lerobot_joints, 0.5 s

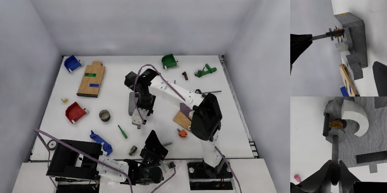R joints 49 118 108 -80 -1 -115, 292 -18 127, -1 0 -100, 28 96 0, 8. L joints -97 104 37 32 -65 62, 132 -34 94, 86 -45 -24, -18 17 -97, 92. Camera -109 9 852, 53 -2 -85, -2 -100 1
{"right_j1.pos": 48.9, "right_j2.pos": 117.7, "right_j3.pos": 107.6, "right_j4.pos": -80.3, "right_j5.pos": -0.5, "right_j6.pos": -115.0, "right_grip.pos": 8, "left_j1.pos": -96.8, "left_j2.pos": 104.0, "left_j3.pos": 37.2, "left_j4.pos": 31.8, "left_j5.pos": -64.8, "left_j6.pos": 61.6, "left_grip.pos": 99}

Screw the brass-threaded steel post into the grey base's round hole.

{"right_j1.pos": 48.3, "right_j2.pos": 121.9, "right_j3.pos": 111.6, "right_j4.pos": -81.5, "right_j5.pos": -0.9, "right_j6.pos": -114.8, "right_grip.pos": 0, "left_j1.pos": -96.8, "left_j2.pos": 104.0, "left_j3.pos": 37.2, "left_j4.pos": 31.8, "left_j5.pos": -64.8, "left_j6.pos": 61.6, "left_grip.pos": 100}
